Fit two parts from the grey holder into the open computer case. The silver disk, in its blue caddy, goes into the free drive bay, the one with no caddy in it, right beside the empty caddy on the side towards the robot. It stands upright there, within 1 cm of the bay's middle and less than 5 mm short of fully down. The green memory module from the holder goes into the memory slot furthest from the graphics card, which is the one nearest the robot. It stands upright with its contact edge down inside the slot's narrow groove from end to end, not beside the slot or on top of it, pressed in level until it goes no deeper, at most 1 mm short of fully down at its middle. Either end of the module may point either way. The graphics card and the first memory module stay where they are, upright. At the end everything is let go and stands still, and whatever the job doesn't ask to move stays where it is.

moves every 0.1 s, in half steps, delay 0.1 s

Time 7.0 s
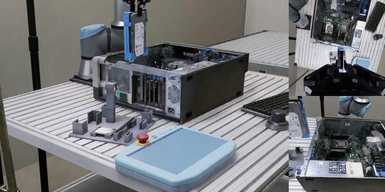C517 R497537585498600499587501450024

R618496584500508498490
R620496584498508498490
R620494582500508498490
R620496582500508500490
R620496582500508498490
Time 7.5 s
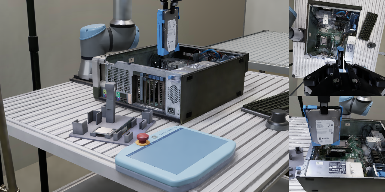C517 R524537604498600499584501445024

R620498584500508498490
R622496582500508498490
R622496582500508500490
R620496580500508498490
R616496580500506498490
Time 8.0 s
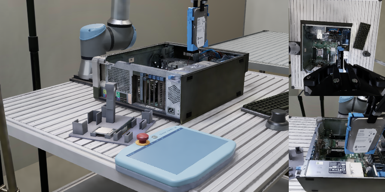C517 R552537623499600500580501440024

R603498570500506498490
R589498561500506500490
R567502545
R553506536500504498490
R536528525
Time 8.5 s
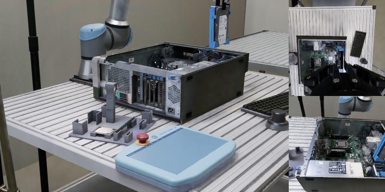C517 R572537637499600501577501436024

R532546521
R519548512
R509536507
R502516500
R502506500
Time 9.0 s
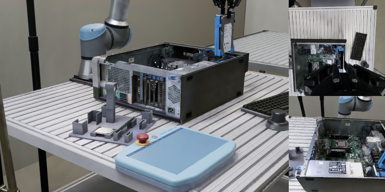C517 R577546640500600501577501436024

R502496500
R502496500
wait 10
R500508500
R498518500
R498532500
R498540500
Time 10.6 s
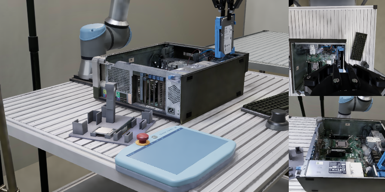C517 R577548640500600500577500436024

R498550500
R498560500
R498580500
R498594500
R498604500
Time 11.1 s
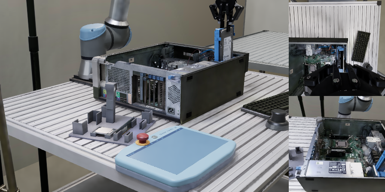C517 R577560640501600500577500436024

R498602500
R498586500
R498570502
R498550500
R498544500
